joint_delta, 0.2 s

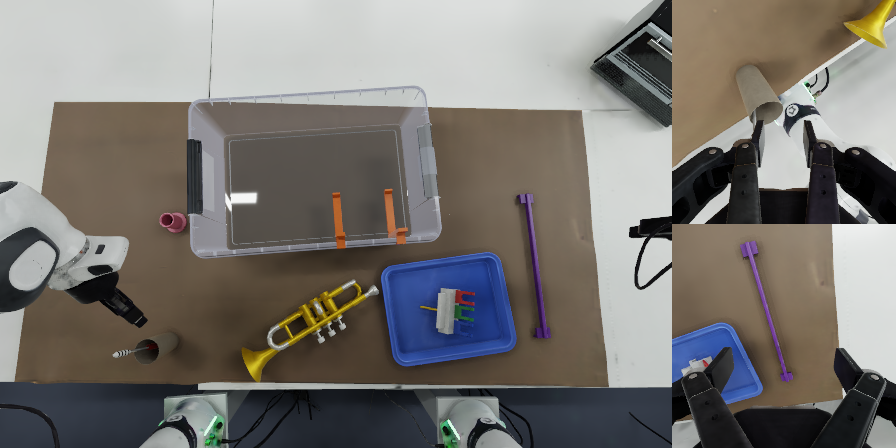R joints -11 -2 -11 -102 -1 101 -9, 518 -604 303, 0 0 -100, -19 -98 0, 89. L joints 15 -6 -13 -119 -6 77 37, 347 419 205, -60 -14 -79, -36 -83 42, 36. Camera 460 4 891, 13 -1 -99, 1 -100 1

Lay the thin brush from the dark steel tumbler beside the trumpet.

L514502510484548464443499
